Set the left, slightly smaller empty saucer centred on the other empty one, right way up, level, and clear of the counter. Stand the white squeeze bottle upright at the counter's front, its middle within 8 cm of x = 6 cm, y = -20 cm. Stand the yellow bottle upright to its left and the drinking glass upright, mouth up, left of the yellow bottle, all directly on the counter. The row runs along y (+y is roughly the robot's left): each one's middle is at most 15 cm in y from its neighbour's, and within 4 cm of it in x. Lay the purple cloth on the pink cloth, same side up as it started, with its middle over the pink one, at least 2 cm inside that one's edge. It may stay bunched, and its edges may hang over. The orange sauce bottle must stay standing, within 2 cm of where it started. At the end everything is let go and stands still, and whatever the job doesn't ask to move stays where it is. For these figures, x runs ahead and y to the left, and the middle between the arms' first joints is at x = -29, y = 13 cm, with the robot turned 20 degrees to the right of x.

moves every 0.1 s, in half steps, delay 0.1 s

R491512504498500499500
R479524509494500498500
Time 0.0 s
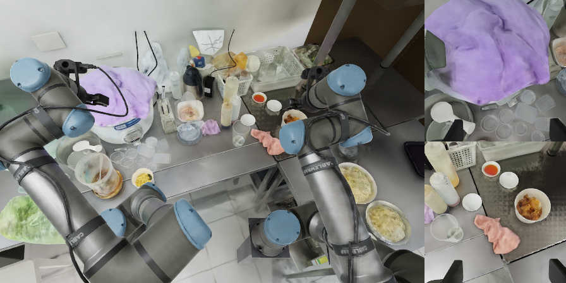C558 R584665391502588547600498500088 L399661391498587549600502501088

R456550517488500499500
R442568524484500498500
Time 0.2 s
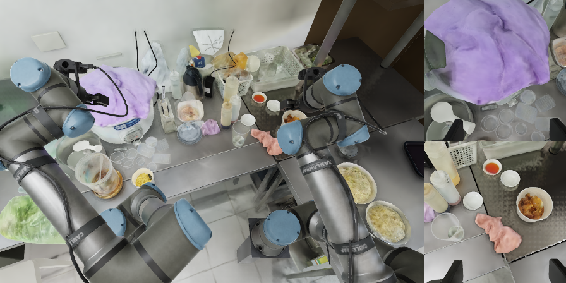C558 R582667392502589545600498500088 L399661391498587549600502501088

R421594531478502498500
R412606536476502498500
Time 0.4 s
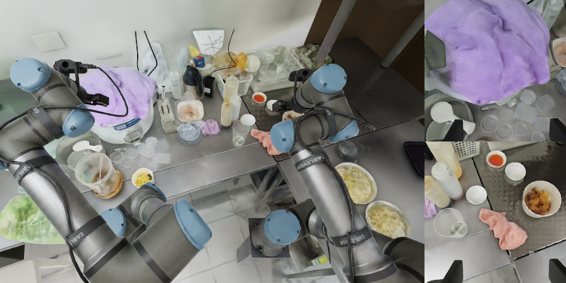C558 R575676394503592539600497500088 L399661391498587549600502501088

R404616541474502497460
R402616540474500497460
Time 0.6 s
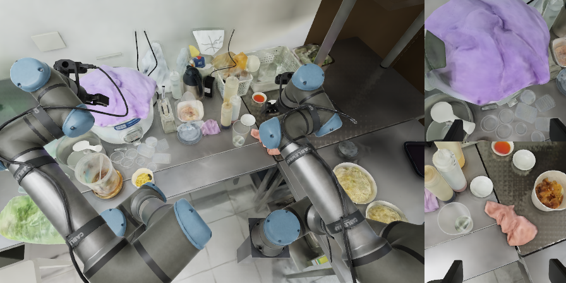C558 R566686398504595531600496499086 L399661391498587549600502501088

R402614540474500497460
R403614538474502497464
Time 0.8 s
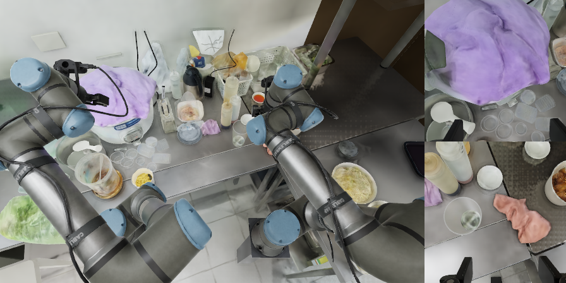C558 R560694401505597525600495499063 L399661391498587549600502501088

R403614538474502495479
R403612538474502495490
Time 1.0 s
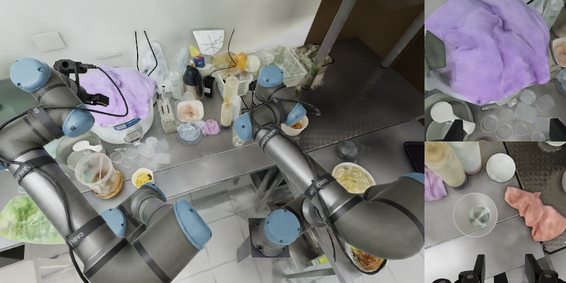C558 R551705404506598517600494499040 L399661391498587549600502501088

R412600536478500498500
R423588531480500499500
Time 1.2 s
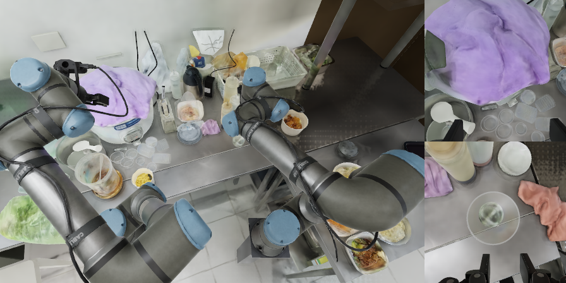C558 R542715408507599509600493499035 L399661391498587549600502501088

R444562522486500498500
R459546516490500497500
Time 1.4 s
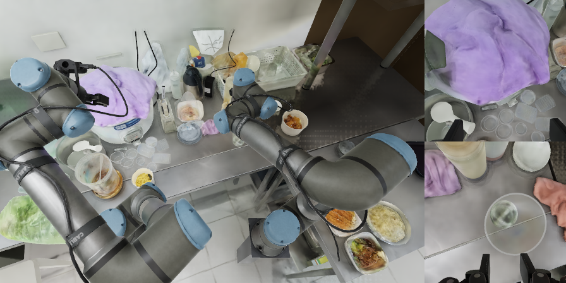C558 R536722410507600503600493500035 L399661391498587549600502501088

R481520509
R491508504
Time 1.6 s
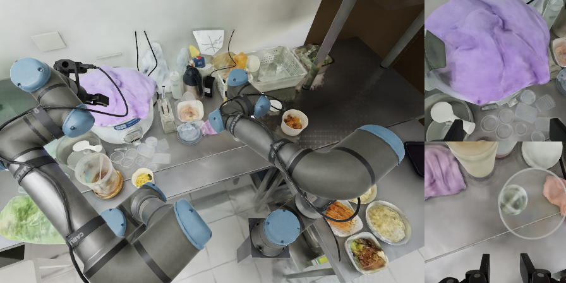C558 R533726411508600500600492500035 L399661391498587549600502501088

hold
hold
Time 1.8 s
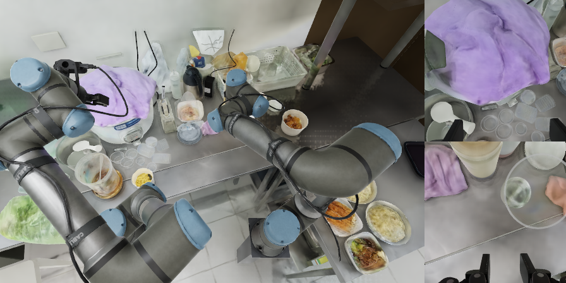C558 R532726412508600500600492500035 L399661391498587549600502501088

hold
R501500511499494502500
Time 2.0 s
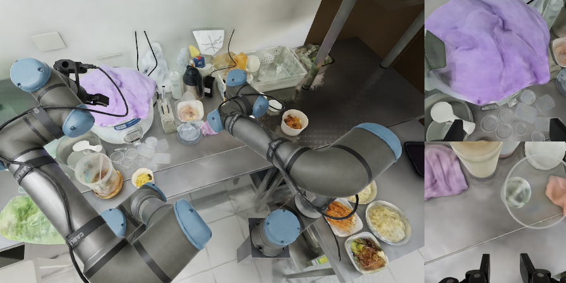C558 R532726412508600500600492500035 L399661391498587549600502501088

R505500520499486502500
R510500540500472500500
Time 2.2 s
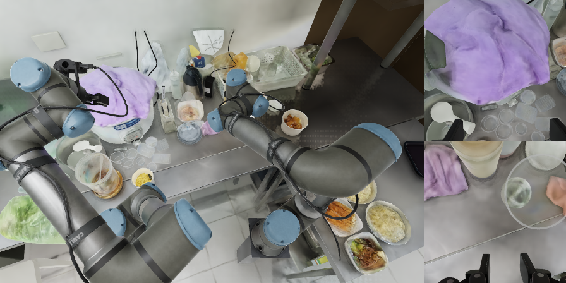C558 R532726412508600500600492502035 L399661391498587549600502501088

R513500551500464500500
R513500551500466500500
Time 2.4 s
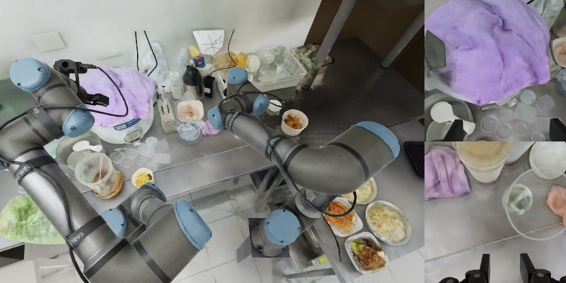C558 R533726417508600501599492514035 L399661391498587549600502501088

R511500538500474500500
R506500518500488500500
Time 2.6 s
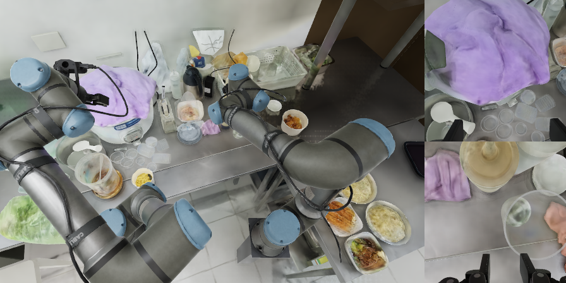C558 R534726420507600502597493521035 L399661391498587549600502501088

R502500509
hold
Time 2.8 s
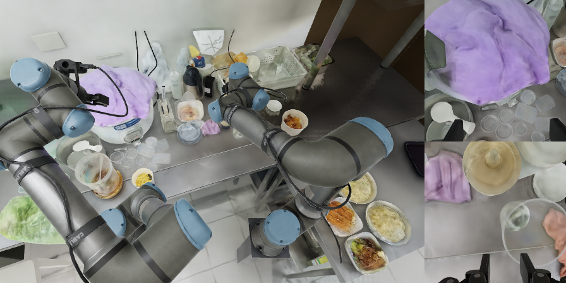C558 R535726422507600502596492525035 L399661391498587549600502501088

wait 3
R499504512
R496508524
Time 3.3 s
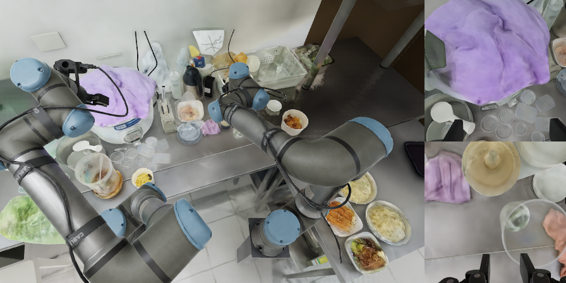C558 R535726422507600502597492525035 L399661391498587549600502501088

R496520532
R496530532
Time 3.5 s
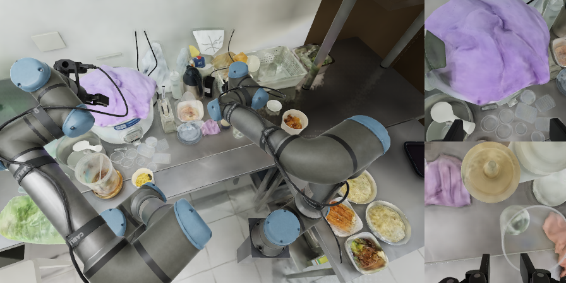C558 R534727424507600502597493525035 L399661391498587549600502501088

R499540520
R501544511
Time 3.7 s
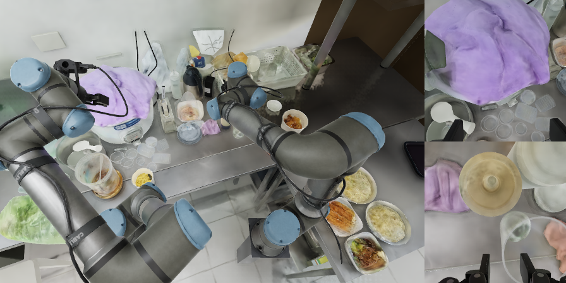C558 R534730427507600502597493525035 L399661391498587549600502501088

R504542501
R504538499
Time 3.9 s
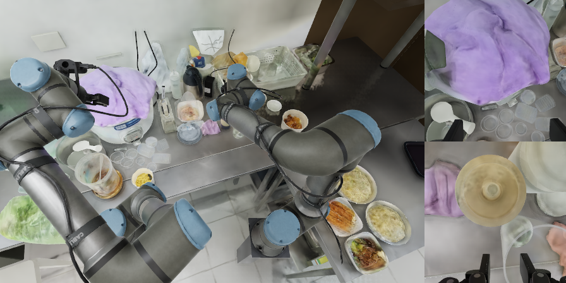C558 R534734428507600502597493525035 L399661391498587549600502501088

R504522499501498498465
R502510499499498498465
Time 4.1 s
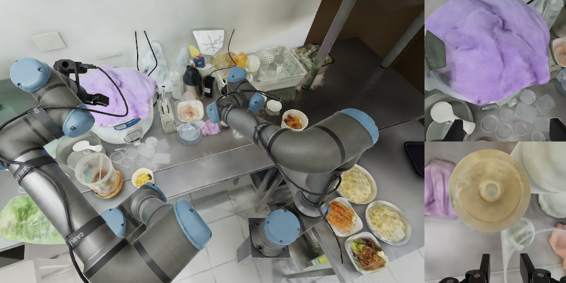C558 R534737428507600502597492525033 L399661391498587549600502501088

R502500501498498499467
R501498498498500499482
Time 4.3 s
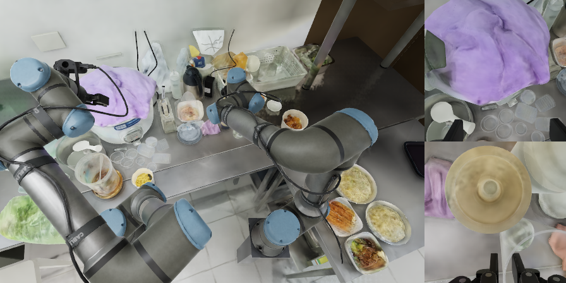C558 R534737428508600502596492526011 L399661391498587549600502501088

hold
hold
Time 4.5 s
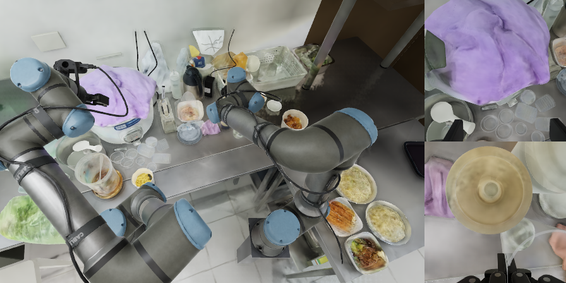C558 R534737428508600501596492526004 L399661391498587549600502501088

hold
hold
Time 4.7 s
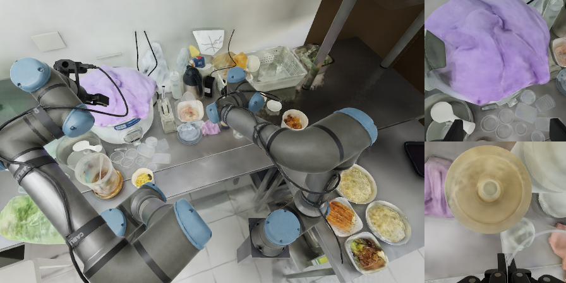C558 R534737428508600501596492526004 L399661391498587549600502501088

R496486493
R493472486
R477458471
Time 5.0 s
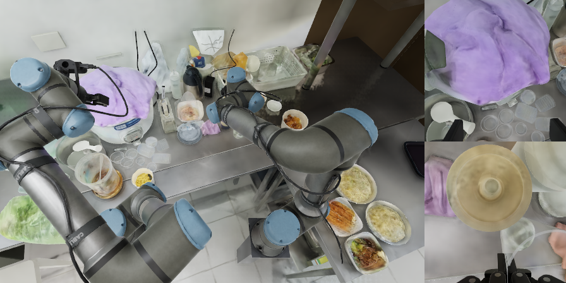C558 R534736427508600501596492526004 L399661391498587549600502501088

R463452461
R430458450
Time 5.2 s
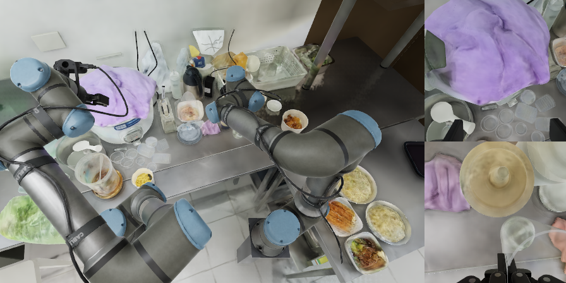C558 R532732425508600501596492526004 L399661391498587549600502501088

R413466446
R387478441
